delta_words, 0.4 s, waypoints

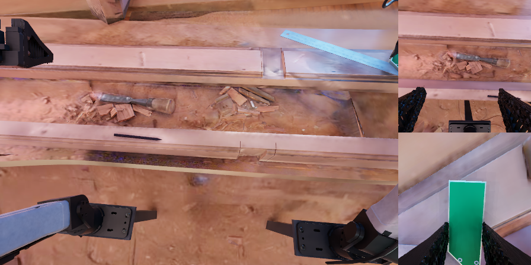R 499 414 362, 16 98 8, 81 -8 -58, 41. L -322 261 254, 6 89 45, 100 -2 -8, 94. Camera 569, -4 93 37, 100 4 0

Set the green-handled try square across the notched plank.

R left 38 up 21 near 17 tipaway 5 cw 33 tipright 6 close 41 L right 0
